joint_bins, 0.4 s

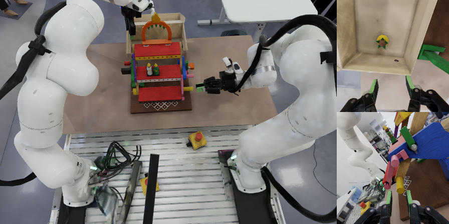R joints 7 -1 -14 -159 78 93 -126, 315 -194 120, -4 99 -14, 87 -4 -50, 32. L joints -45 31 26 -74 -6 99 57, 625 129 188, -5 15 -99, -97 -25 1, 58. Camera -193 -21 939, 43 -2 -90, -7 -100 -1

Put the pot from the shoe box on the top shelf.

128 128 128 128 128 128 128 97 140 148 111 143 132 134 117 178
